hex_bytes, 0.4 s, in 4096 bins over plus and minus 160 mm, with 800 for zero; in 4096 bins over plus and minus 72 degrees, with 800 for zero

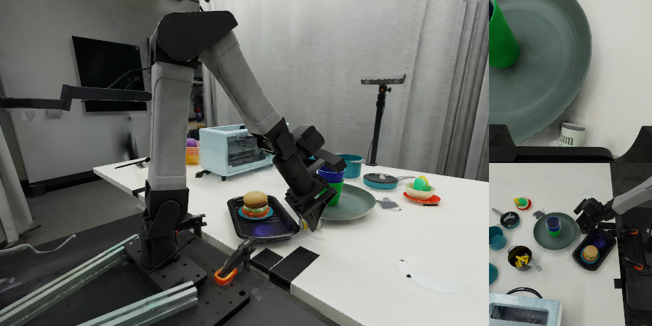R 149 307 545, 53 82 21, 28 6 -96, 47. Camera 327, -1 26 97, 100 3 0

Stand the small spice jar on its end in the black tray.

8038087FD7F280C7FCA07
